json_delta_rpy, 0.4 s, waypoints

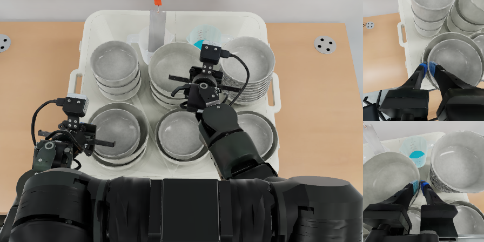R 433 -51 117, 72 -11 -69, -17 -98 -3, 4. L 283 223 116, 64 -12 -76, -17 -99 2, 4. Camera -95 11 981, 42 0 -91, 1 -100 1

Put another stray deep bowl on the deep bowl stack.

{"right": {"position": {"x": 1.9, "y": -1.1, "z": -17.3}, "rotation": {"roll": -0.5, "pitch": 0.4, "yaw": 0.9}, "grip": 0.21}, "left": {"position": {"x": 12.4, "y": -1.1, "z": 54.9}, "rotation": {"roll": 0.1, "pitch": 0.3, "yaw": 0.1}, "grip": 0.00}}
